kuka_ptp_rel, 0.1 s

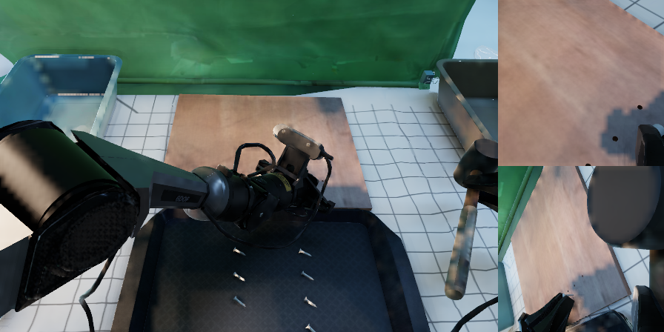R joints -34 92 -35 84 53 -57, 338 -321 115, 68 47 -56, -32 -50 -81, 19. L joints -43 125 -70 -1 -17 -1, 409 -83 43, 61 -57 -55, -67 -75 3, 6. Camera 0 47 531, 67 -3 -74, -1 -100 3

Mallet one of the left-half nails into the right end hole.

R: PTP_REL {A1 -0.07, A2 0.02, A3 0.09, A4 0.22, A5 0.14, A6 -0.13}
R: GRIP(0.0)
L: PTP_REL {A1 0.02, A2 0.04, A3 -0.04, A4 0.09, A5 0.00, A6 -0.06}
L: GRIP(0.0)
